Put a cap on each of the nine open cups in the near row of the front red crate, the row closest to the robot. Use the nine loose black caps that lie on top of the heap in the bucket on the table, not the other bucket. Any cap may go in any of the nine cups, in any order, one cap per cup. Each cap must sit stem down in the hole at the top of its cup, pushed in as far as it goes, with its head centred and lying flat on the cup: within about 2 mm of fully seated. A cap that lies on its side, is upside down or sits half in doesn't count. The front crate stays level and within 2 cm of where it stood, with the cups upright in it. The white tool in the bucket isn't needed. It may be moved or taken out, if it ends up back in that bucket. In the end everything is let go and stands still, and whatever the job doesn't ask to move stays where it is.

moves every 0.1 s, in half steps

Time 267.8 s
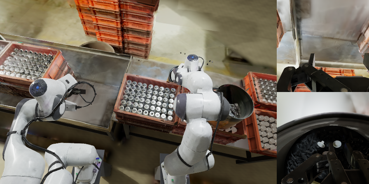C561 R605764425520598507511505401024e567643320 L408700369504589545400501507088e411654220

R503510506
R501506504
hold
hold
hold
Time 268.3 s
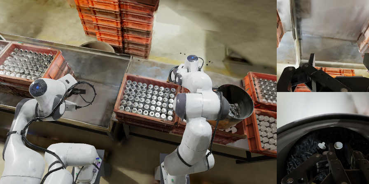C561 R605764425520598508511505401024e567643320 L408700369504589545400501507088e411654220

R500500502500502500476
R500500502500502500476
R500500502500502500477
R500502500500502498487
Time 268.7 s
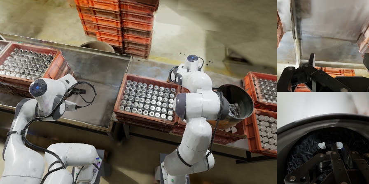C561 R605764425520598508511506401014e567643320 L408700369504589545400501507088e411654220

R500502500500502498487
R500502500500502498487
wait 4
R500490500498502498490
R498478500498504498490
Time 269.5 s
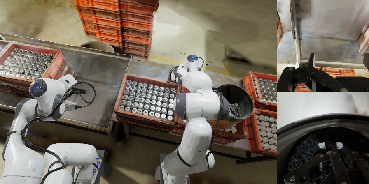C561 R605764425520598508510506401014e567643321 L408700369504589545400501507088e411654220

R494474501498520498490
R488470502498534498490
R486470502498544498490
R486474504498548498490
